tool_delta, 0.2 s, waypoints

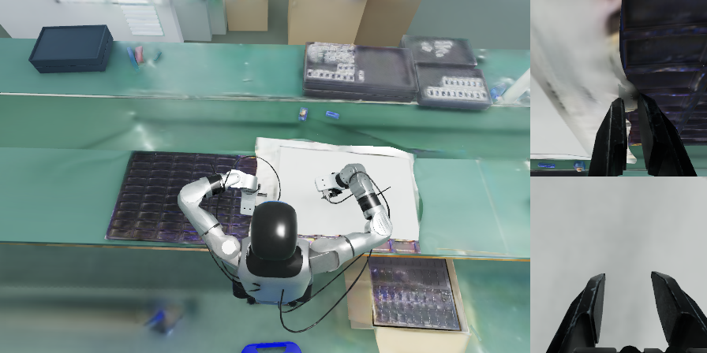R 209 1002 455, -47 88 0, -25 -13 96, 37. L -43 1031 462, 5 97 23, -99 2 14, 8. Camera 1089, 0 89 46, 100 0 0

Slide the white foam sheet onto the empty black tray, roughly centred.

R507500508506490476499 L509569497494499503492
